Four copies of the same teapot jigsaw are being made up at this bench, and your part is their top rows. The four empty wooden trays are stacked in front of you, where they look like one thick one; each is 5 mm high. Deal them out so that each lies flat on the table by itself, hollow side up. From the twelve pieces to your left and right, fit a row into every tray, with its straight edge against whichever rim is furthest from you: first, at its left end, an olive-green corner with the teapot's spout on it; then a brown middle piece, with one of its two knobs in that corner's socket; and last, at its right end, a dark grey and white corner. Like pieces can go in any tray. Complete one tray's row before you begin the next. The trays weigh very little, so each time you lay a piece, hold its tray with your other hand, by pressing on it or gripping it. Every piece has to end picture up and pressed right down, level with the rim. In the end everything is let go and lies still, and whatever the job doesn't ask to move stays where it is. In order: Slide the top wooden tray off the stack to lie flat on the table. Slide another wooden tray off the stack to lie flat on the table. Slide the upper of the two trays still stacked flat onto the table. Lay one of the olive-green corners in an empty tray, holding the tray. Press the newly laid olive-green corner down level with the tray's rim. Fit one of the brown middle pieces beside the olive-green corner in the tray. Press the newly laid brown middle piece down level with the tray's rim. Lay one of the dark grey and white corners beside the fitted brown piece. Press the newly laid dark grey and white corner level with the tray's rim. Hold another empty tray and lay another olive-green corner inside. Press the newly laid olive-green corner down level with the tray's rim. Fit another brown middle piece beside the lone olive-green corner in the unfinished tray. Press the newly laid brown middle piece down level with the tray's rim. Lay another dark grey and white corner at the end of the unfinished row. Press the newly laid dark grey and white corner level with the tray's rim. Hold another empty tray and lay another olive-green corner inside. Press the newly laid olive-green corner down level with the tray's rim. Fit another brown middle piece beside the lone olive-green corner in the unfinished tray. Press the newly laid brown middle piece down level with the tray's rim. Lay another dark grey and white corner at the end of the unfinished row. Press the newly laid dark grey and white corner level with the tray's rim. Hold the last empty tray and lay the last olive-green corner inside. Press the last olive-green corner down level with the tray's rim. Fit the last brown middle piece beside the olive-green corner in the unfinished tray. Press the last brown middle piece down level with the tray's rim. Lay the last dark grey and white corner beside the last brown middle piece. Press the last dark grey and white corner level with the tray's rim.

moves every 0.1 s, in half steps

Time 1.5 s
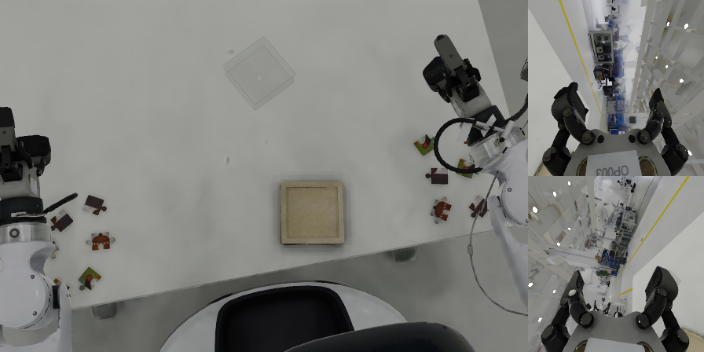C576 R561757365456494589517597515113e608761230 L415759340488498599499400498113e431758197

R500516490484506497460 L517514495492500499460
R499530482468510497460 L536528490484500499460
R495532471470508497460 L555536485480502499460
R493534468476508498460 L562538482478504498460
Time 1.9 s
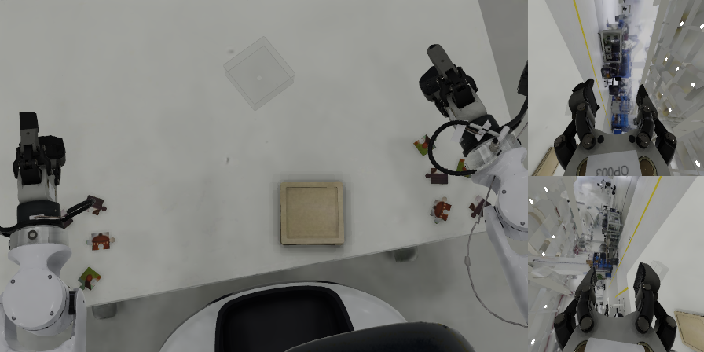C576 R562764361462513591521598495060e608761227 L422765337488511599499401511062e432758195

R493542466478508498460 L564540480476504498460
R493526479488504500466 L538522488486502498462
R495526479486504500482 L540522488488502498477
R496538473478508498493 L549536484480500499490
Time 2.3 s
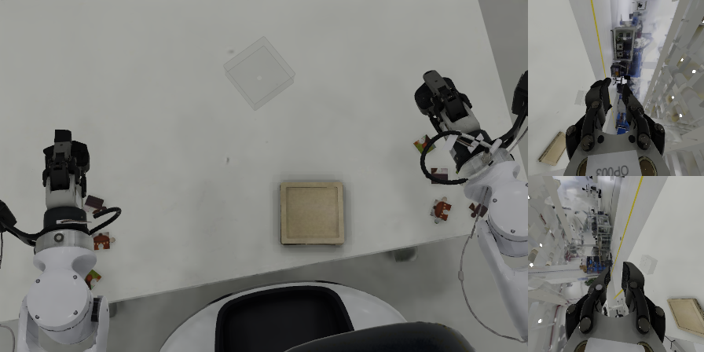C576 R561771356466526591522596481019e607761223 L430771334489524596498403524017e434758194

R491542468476508500500 L564540482476502498500
R491524480486504500500 L540520490488502498500
R493524481486504500500 L540520490488502498500
R496536473480506499500 L551534484480502499500
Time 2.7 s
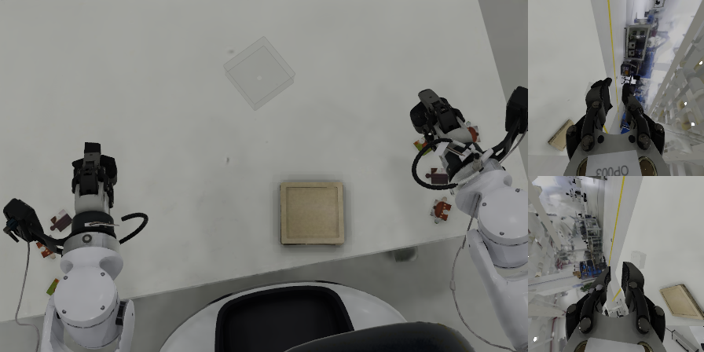C576 R561778351471539587522592466018e605762221 L440779331490537592498407537017e437759194

R493542466476508500500 L566538483478502496500
R493524479486504500500 L540518492488502498500
R491522480488504500500 L540518492488502498500
R496538473480508499500 L549530486480502499500
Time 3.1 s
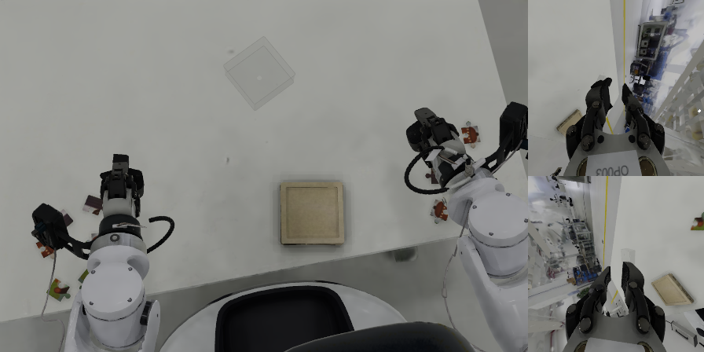C576 R561785345476551583521586453018e602762219 L449785328491549587497413549017e441761195

R491544468476508498500 L565536485476502496500
R493524481486504500500 L539518494488500498500
R491522482486504502500 L540518492488502498500
R494534475480508499500 L547536486480502499500
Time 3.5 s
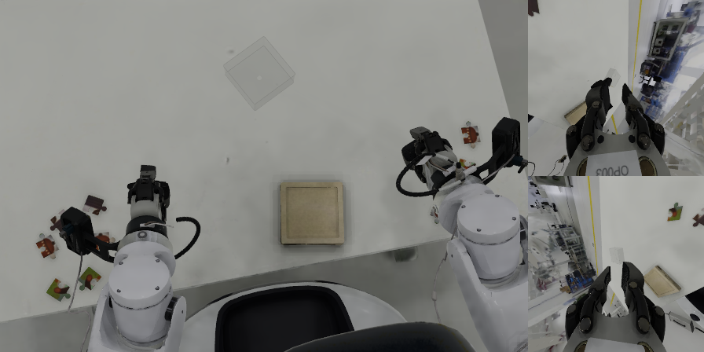C576 R560793340480563575520578441018e598763218 L458791325492560579497420560017e447763197

R493540470478508498500e483506503 L563540484478502498500
R493524483486504500500e499502506 L540522492486500498500
R495526483486504500500 L542522493486502498500e511504520
R496536475478506498500 L549534486480502499500e518506525
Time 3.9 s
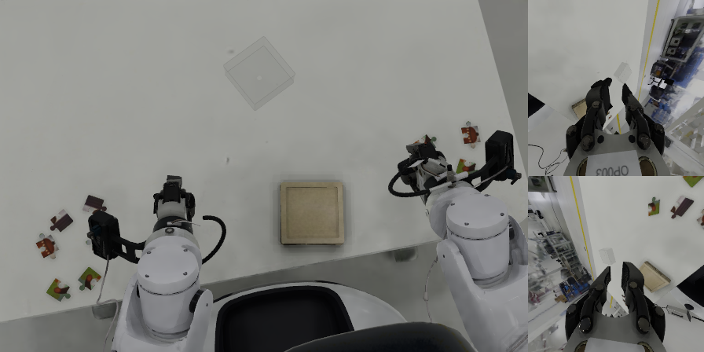C576 R559800335484572567517569430018e597764219 L467798322493571570496429571017e452764201

R493544470476508498500 L563540484476504498500
R503526484487502494500 L540522492486500498500
R499528482487502496500e532490528 L537520494488502500500
R498538473478506496500e529492533 L549534486480502499500
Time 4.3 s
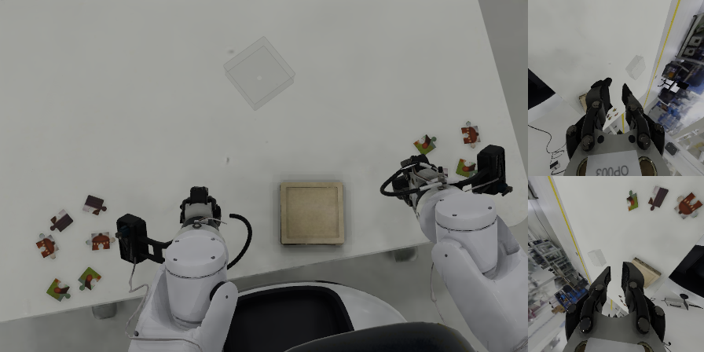C576 R558807329488581557514558420018e604762225 L477805319495580560495440580017e452765207

R497544471476506496500 L559540486478504500500
R498524486486504498500 L533522495488502502500
R497526483486504498500e509498522 L538522492486502500500e498498534
R496538475480506497500e508498528 L549534486480502499500e505498543
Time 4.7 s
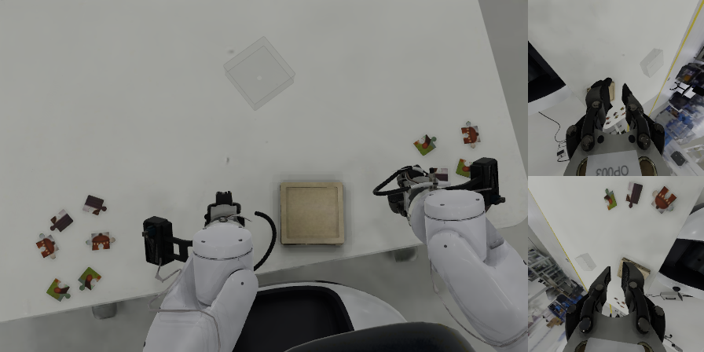C576 R558814324492589546511546412018e606762229 L486811316496587549496451587017e452764215

R499544469476506496500 L557538487478504500500
R499524484486504498500 L536520494486502500500
R495526483486506500500e501500520 L540520492486502498500
R496538475478508498500e498500526 L549534486480502499500e522496538
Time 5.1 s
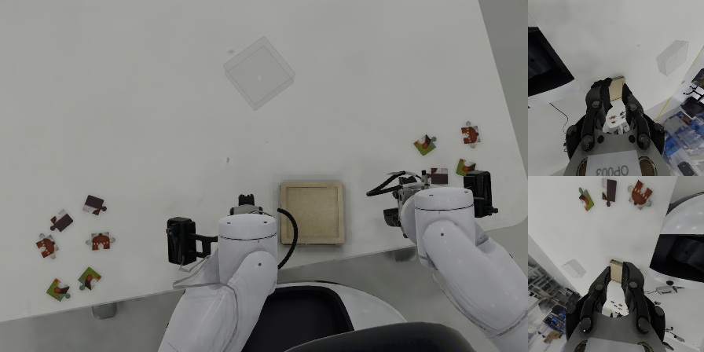C576 R557821319495594533508534406018e605762233 L494817313497593537496463593017e456764221

R501544472477506494500 L562540482478502498500e531492544
R496524485486504498500 L536522494488502500500
R491522482484504499500e502496527 L538522492486502500500
R495530479478508498500e504494537 L549534486478502500500
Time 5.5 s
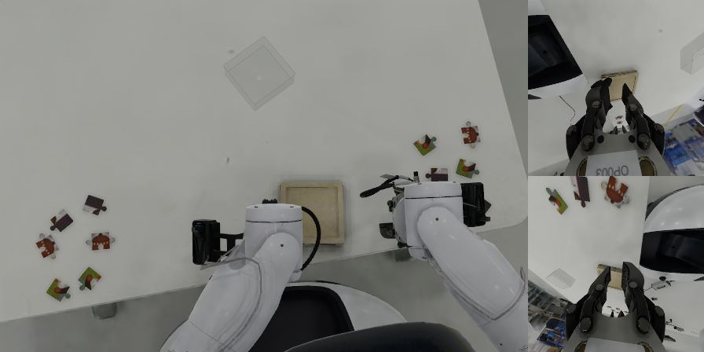C576 R556827313497598520504520402018e603763237 L503824310498597524498476597017e462763228

R503534480478506496500 L561536484476502498500e528484553
R502520490486504498500 L538520492486500498500e496486546
R495514493490504498500 L523516498491502503500
R495512493490504498500e518488536 L526524492488502502500
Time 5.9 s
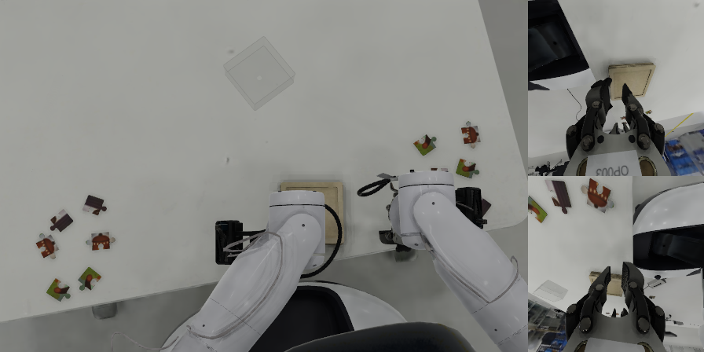C576 R557831311500599510501510401018e601763240 L511829308499599514498486599017e465760235

R497512491490504500500e528482541 L536522490486502500500
R510508500492500497500 L529516495490500498500e501482541
R505508497494500497500 L523512496492500499500e489482541
R500504498e518486525 L506510501495502503500
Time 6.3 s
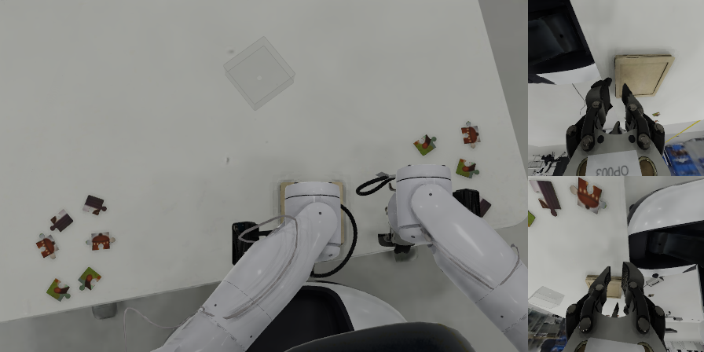C576 R556833309500600504499504400018e604760246 L517833306500600505498495600017e467757242

Re528480529 L508510499496502501500
R507500505 L515508496494502499500
R504500503 L513508496e495484532
Re521482522 L514506498496500499500e490480535
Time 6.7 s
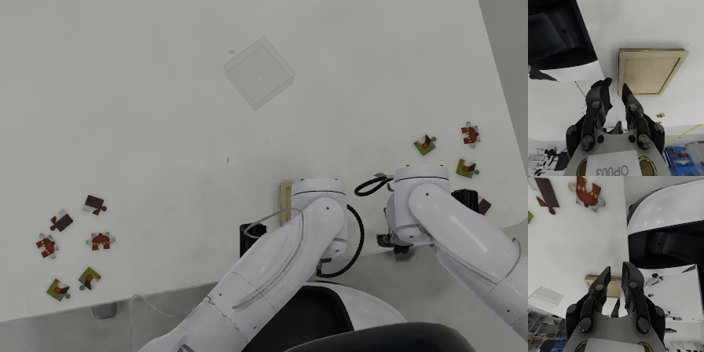C576 R556833309500600504499504400018e608758249 L520835304501600501498499600017e468755246

Re526478529 L501506504497502504500
R507500505 L502504502
hold
hold
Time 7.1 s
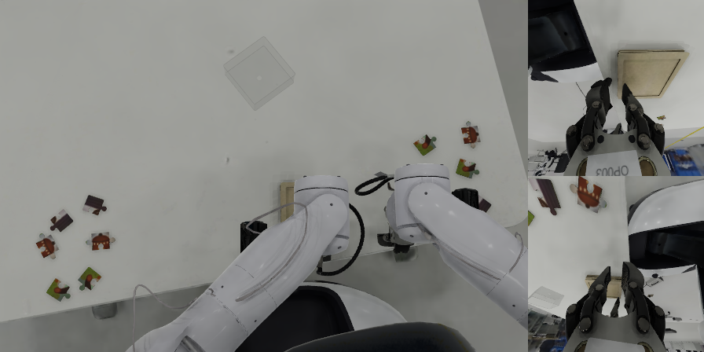C576 R557833310501600504500504400018e610756252 L520835305500600500498500600017e468754248

hold
hold
hold
hold
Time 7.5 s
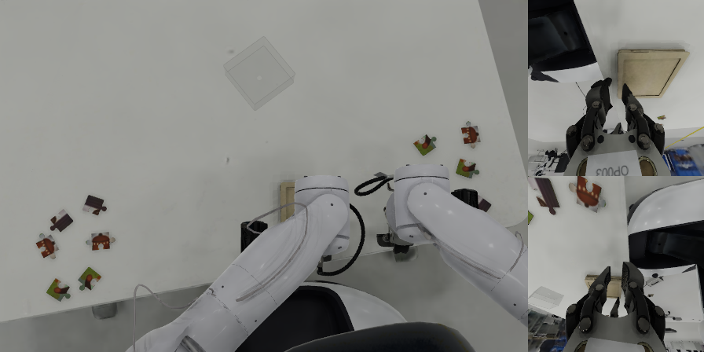C576 R556833309500600504500504400018e610756253 L520835305500600500498500600017e468754248

hold
hold
L501508504
L501514506
L499512506500502502500
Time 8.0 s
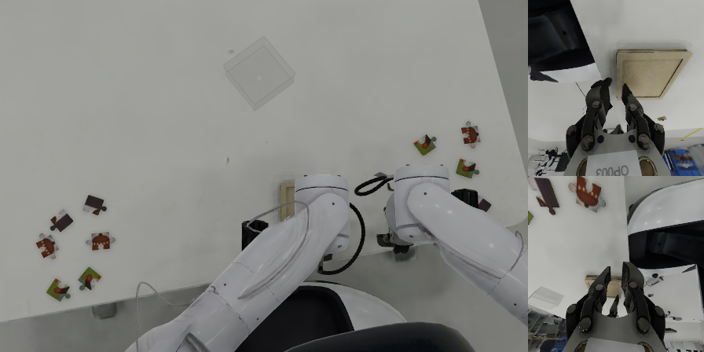C576 R556833309500600504500504400018e610756253 L521837305500600500499500600017e469753250

L499510506e494484525
L501512506e491482527
L490510512
L491508507
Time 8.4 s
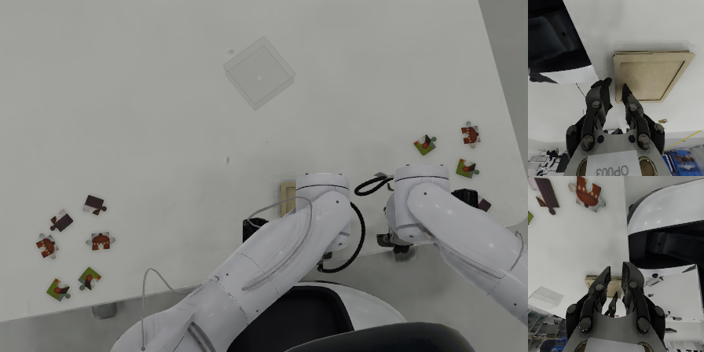C576 R556833309500600504500504400018e610756253 L521839306500600499499501600017e468750253

L500506502
L500506500
L500506500e494490513
L498504502e494490513
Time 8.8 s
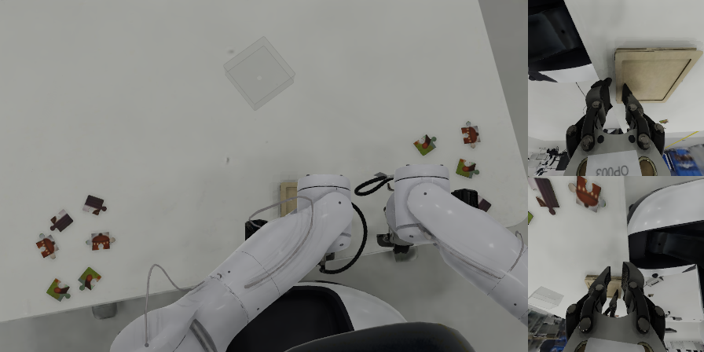C576 R556833309500600504500504400018e610756253 L522840306501600499499501600017e468749254

L489502506
L494502501
L496502501
L496502501
L496502499
L496502499
hold
L498502500500502500495
L498502500500502500495
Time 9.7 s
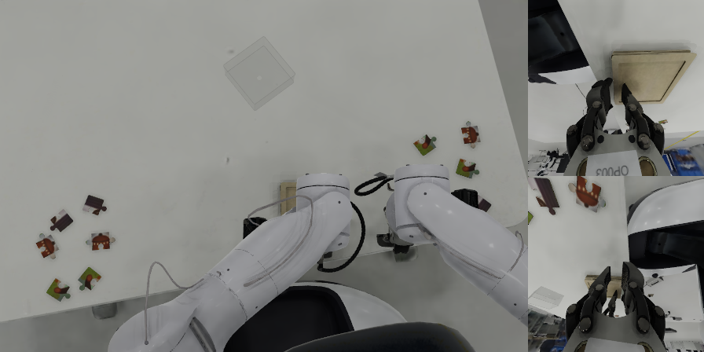C576 R556833309500600504500504400018e610756253 L521840307500600500500500600014e468749255

L498502498500500500495
L498500498500500500495
L501500496500500500495
L502500498498500500495
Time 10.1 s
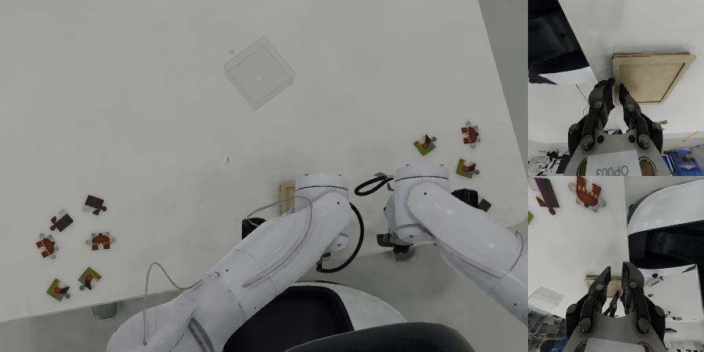C576 R556833309500600504500504400018e610756253 L521840307500600500500500600006e468749255

L502500498500500500495
L502500500500500500495
L502500500500500500495
L502500500500500500508
L502492500
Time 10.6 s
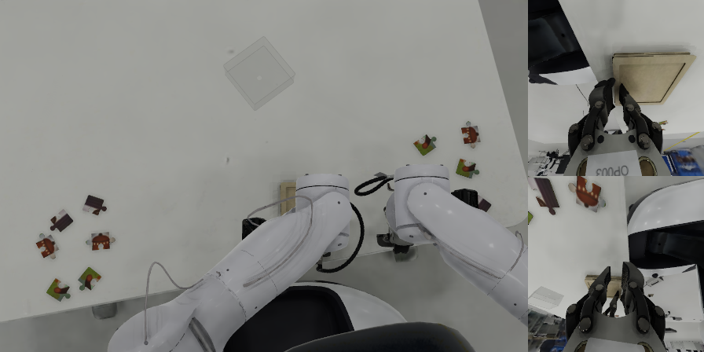C576 R556833309500600504500504400018e611755253 L521840306499600500500500600006e467749255

L502482500
Re515484519 L484480499
Re520478526 L464482498500498498500
R493494503 L440492494500496498500e430506494
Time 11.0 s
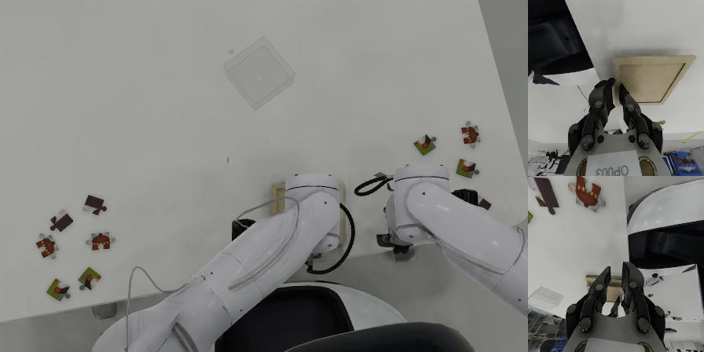C576 R556833309501600504500504400018e612754255 L515838305499600499498501600006e461751253

R476490498 L434496493500494498500e422502495
R464488494 L430496496
R448496493e483494530 L432494497502496500500
R434506493e472496536 L432496493
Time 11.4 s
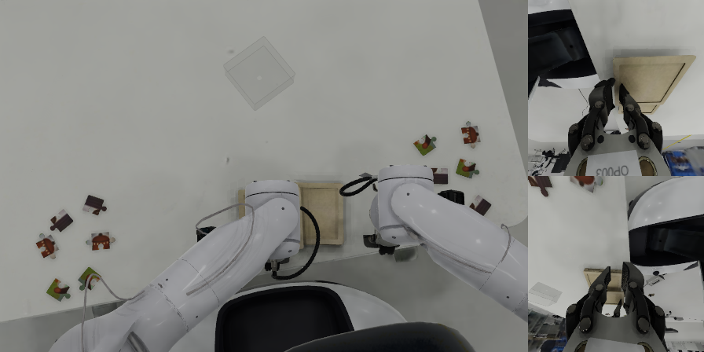C576 R549832309501600504499504400018e608754258 L501838303499600499495501600006e447751251

R436508493500500502500 L432496493502496500500
R436510493 L434496493502494498500e435486489
R436512493 L434498493500494498500e435482491
R437510491e459498530 L428496496
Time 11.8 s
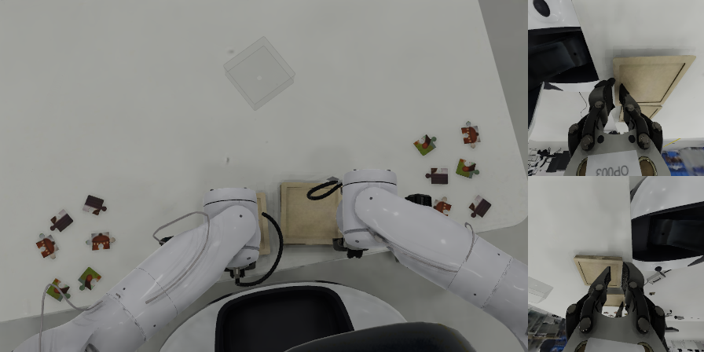C576 R536834308500600503499503400018e599756261 L487838301500600499492501600006e434749248

R442508492e464494533 L432500495502496500500
R448508497 L432504493
R450510498500502500500 L432506493500496500500
R460510497 L438504496500494500500
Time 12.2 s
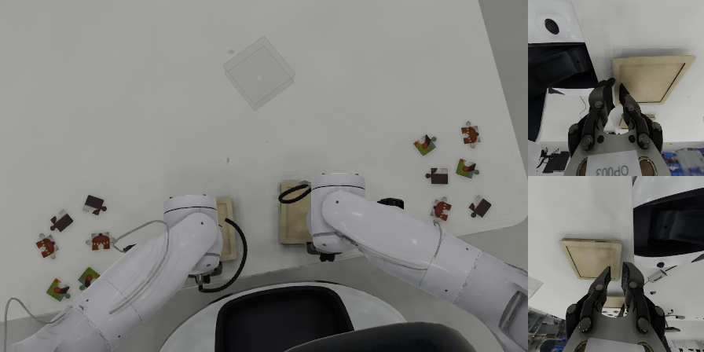C576 R526836307500600503498503400018e592757265 L473840298499600499489501599006e425747243

R472510497 L450504498
R480510499e490488525 L458504497e470482495
R486508500e495484528 L470502499502498500500e476482500
R497504504 L473500504
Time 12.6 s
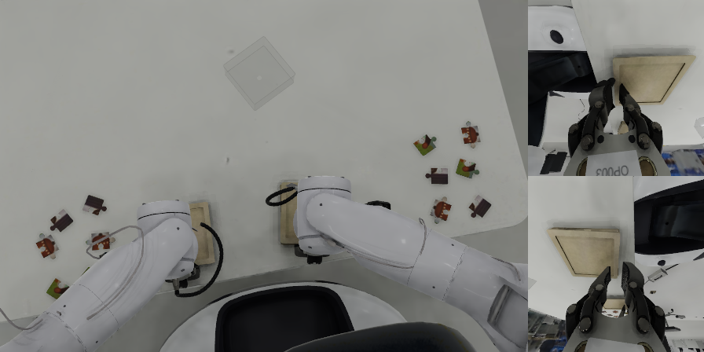C576 R522838306500600503498503400018e589756267 L464841297499600499487501599006e420744242

R502504502 L483500503
R502506500 L485500504
R502506500 L488502502500498498500
R502504500e507486521 L488502502
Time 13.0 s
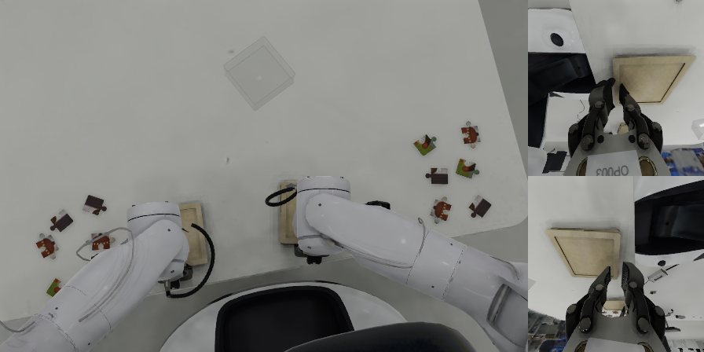C576 R521838306500600503498503400018e588756268 L461842297500600499486501599006e418743241

R502504502e508484524 L491506503
R509502508 L499508504
R510502504 L504506503e500494510
R508502501 L506506503e500492512
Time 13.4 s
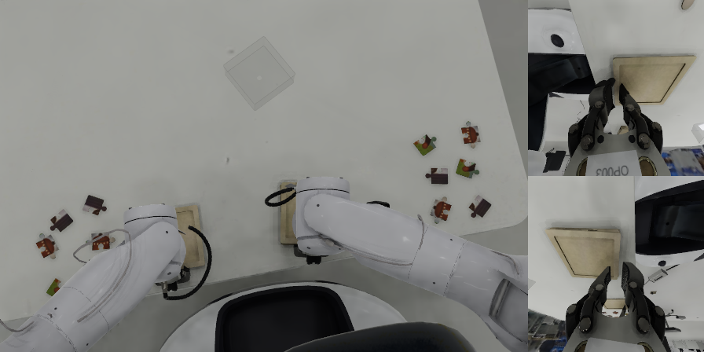C576 R522839306500600503498503400018e589754270 L460844296500600499486501599006e418743241

L503500509
Re504490513 L501498506
Re502492511 L501498504
R504500503 L501498504
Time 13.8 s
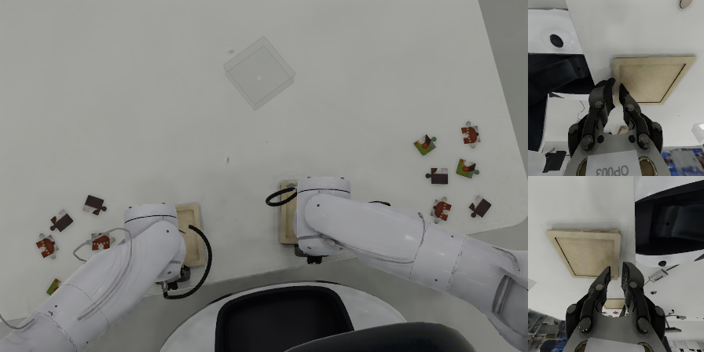C576 R522838307500600503498503400018e590753271 L460844297500600499486501599006e418743242

L501498504
L501498504
L501498504
hold
hold
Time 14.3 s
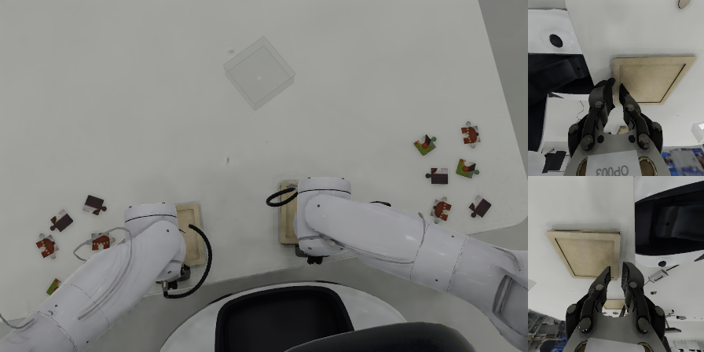C576 R522839306500600503498503400018e590753271 L460844297500600499486501599006e418742242

hold
hold
R500508500500504500500 L502500500500500500514
R500514500500508500500 L500500500500500500510
R500512500 L500500500500500500505
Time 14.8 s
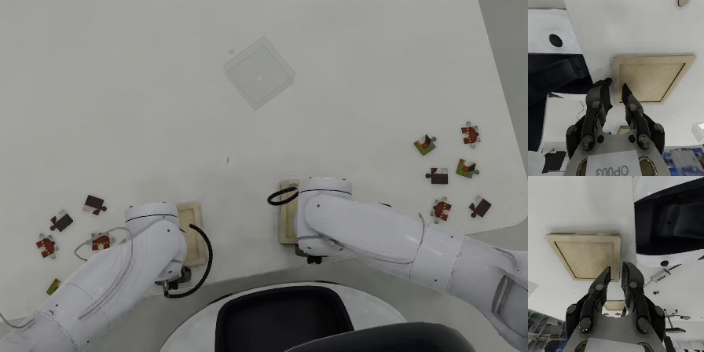C576 R522840307500600504495504400018e589753271 L461844297500600499486501599016e418742242

R498508498 L500494500
R500508500 L500488500
R500508500e498492512 L500484500
R500508498e498490514 L500484502
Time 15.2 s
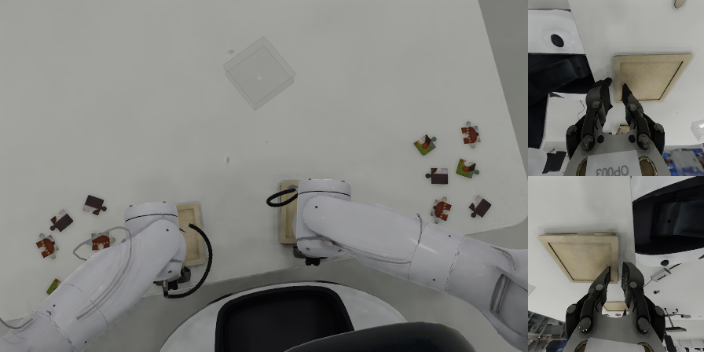C576 R522841306500600503494503400018e589753272 L461842297500600499486501599016e417742242

R504504503 L500490502
R504502503 L502494502
hold
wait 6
R500500500500500500495
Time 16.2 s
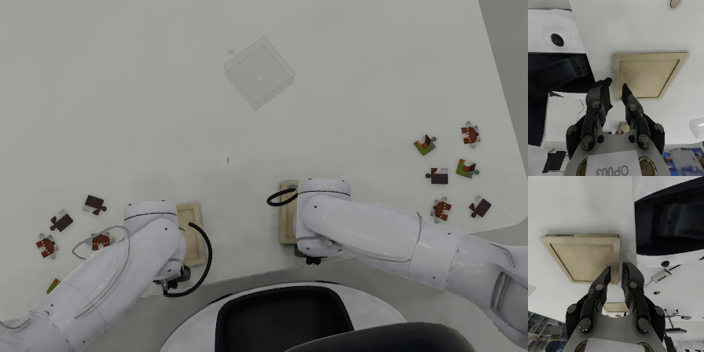C576 R522842307500600503494503400017e589752273 L461841297500600499486501599016e417742242

R500500500500500500495
R500500498500500500495
R500500498500500500495
R500500500500500500495
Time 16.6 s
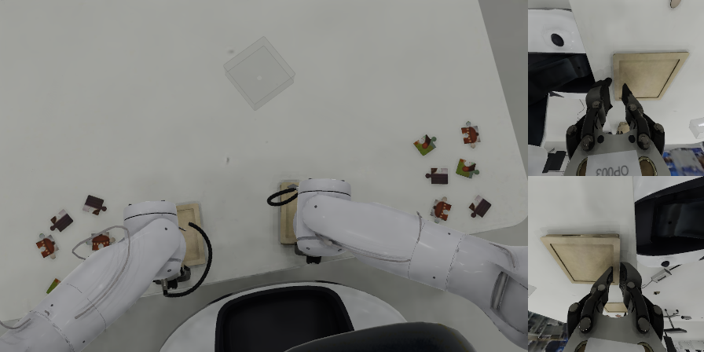C576 R522842307500600503494503400009e589752273 L461841297500600499486501599016e417742242

R500500500500500500495
R500500500500500500495
R500500500500500500495
R500500500500500500495
R500492500500500500508 L522492504500502500500
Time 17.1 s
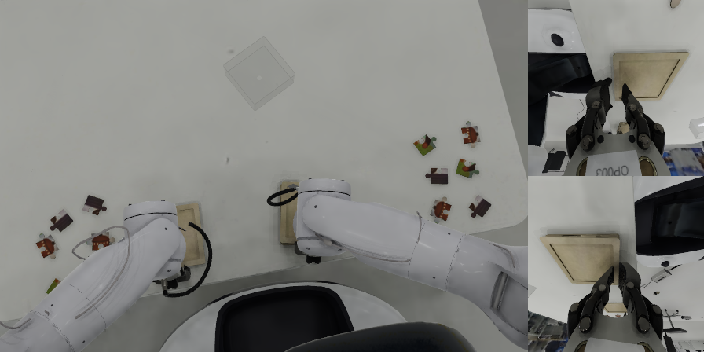C576 R522842306500600503494503400007e589752273 L461841297499600499486501599016e417742242

R500482500 L541482507500504500500
R512484502500498500500 L567480511502506498500
R525488506 L573482512502506498500
R534492506500496500500 L577484511500506498500
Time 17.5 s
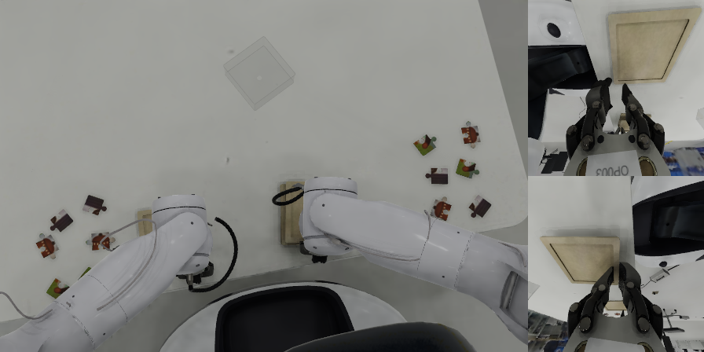C576 R525839307500600503496503400008e593751273 L473837299500600500489500599016e423743246

R545496508500494500500 L575488511500506500500
R558498508500492500500e550478506 L573490510500506500500
R564500507500492498500e554476507 L571490510500506500500
R565500511502492498500 L571496512500506500500
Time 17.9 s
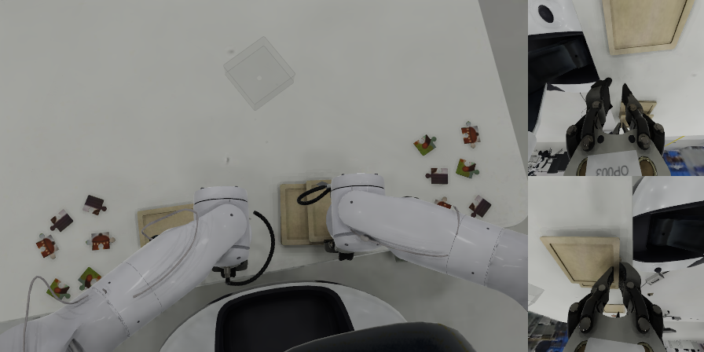C576 R536839307500600503502503400008e602748273 L487835301500600500493500600016e432745251

R563502509502492500500 L575500511500506500500
R565502509500492498500 L571502510500506500500
R560506506500492498500 L571504510500506500500
R554508507500494500500 L571508510500506500500
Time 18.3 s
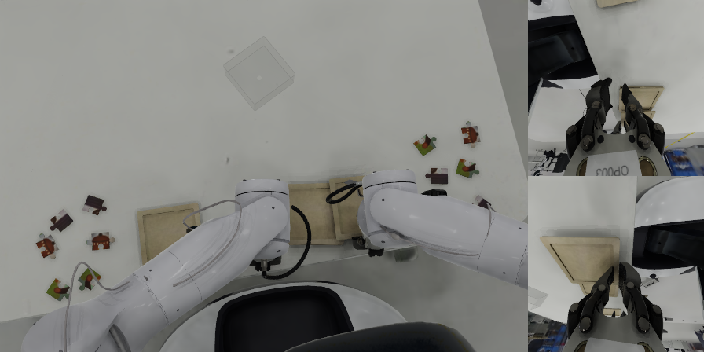C576 R548840309500600503508503400008e610744272 L501835304500600500497500600016e443746256

R552510505500494500500 L571508510500506500500
R542510503 L561508508500506500500e559490524
R528510501500496498500 L552508507e549490520
R518508501 L539508509502504502500
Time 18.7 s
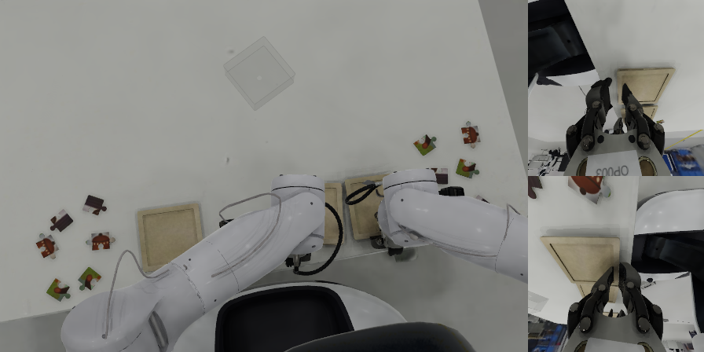C576 R554841310500600504511504401008e614742271 L512836305500600499500501600016e454745259

R516506501 L534508506
R514504502 L522506502
R508506501 L516506501
R504506501 L516506503500502500500
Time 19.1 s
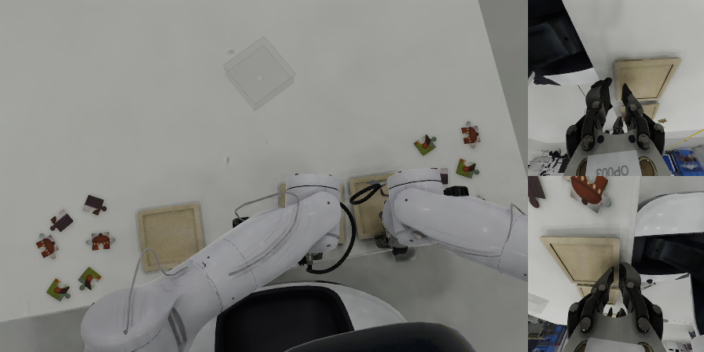C576 R557842310500600504511504401008e615742271 L518838306500600500501500600016e460745260

R502506498 L518506503
R500504498 L514506502
R498504500 L514506502
R498504500 L510506502500502500500
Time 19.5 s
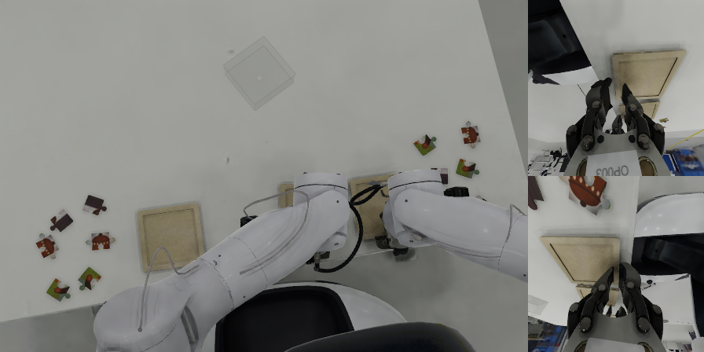C576 R557843310500600504511504401008e615742270 L520839306500600500502500600016e463744261

R498506500 L506506501
R500508500 L500508500
R500506500 L500506500
L500504498
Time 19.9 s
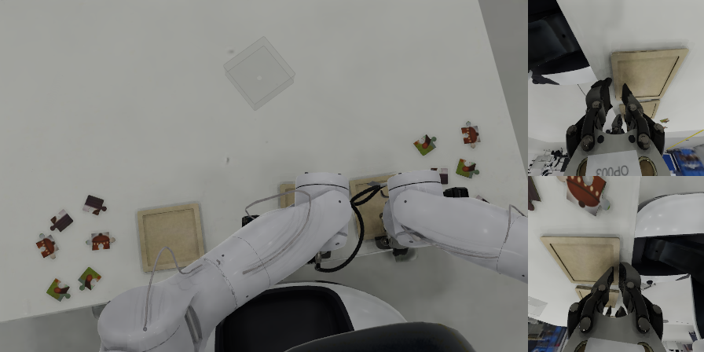C576 R557844310500600504511504401008e615742270 L521839307500600500502500600016e464744261

hold
hold
R498500500500498500514 L502510498500496502500
R500500500500498500511 L504516499500490502500
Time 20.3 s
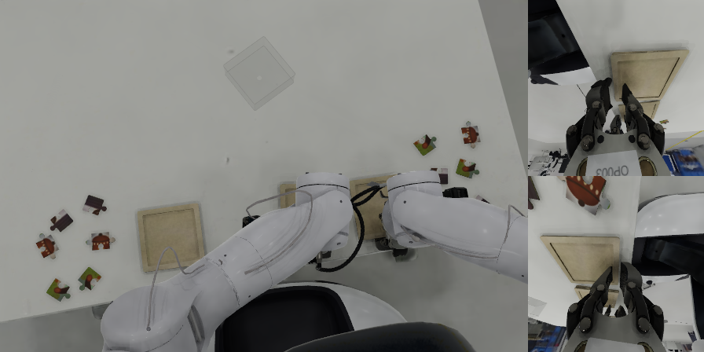C576 R557844310500600504512503401015e614743270 L521840307500600500500500600016e465744261

R500500500500500500506 L503514496500492500500
R500494502 L501510496
R500488502 L500508498
R500488502 L498506498
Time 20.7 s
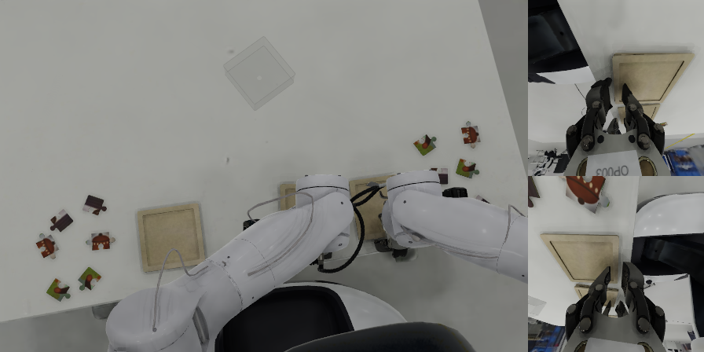C576 R556843309500600503512503401019e615742270 L521842307500600500498500600016e467745260

R502488502 L500506498
R502486502 L500508498
R502488502 L500506498
R502494502 L500504498
